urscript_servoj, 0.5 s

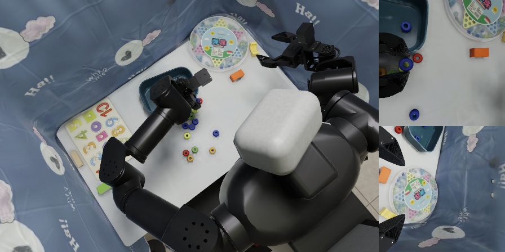R joints 19 -7 -29 -154 19 69 59, 378 -352 247, 80 17 -57, 24 -97 4, 92. L joints -62 25 -81 -101 17 59 -49, 393 -53 93, -7 -39 -92, -99 15 1, 27. Camera 117 188 1157, 19 -14 -97, -60 -80 0
servoj([0.3246, -0.1176, -0.5048, -2.6816, 0.3324, 1.2110, 1.0377]) # right
rq_move(0) # right
servoj([-1.0872, 0.4317, -1.4196, -1.7712, 0.3008, 1.0363, -0.8475]) # left
rq_move(180) # left

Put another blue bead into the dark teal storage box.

servoj([-1.1045, 0.2963, -1.4326, -1.1761, 0.1882, 0.5939, -0.9810]) # left
rq_move(228) # left
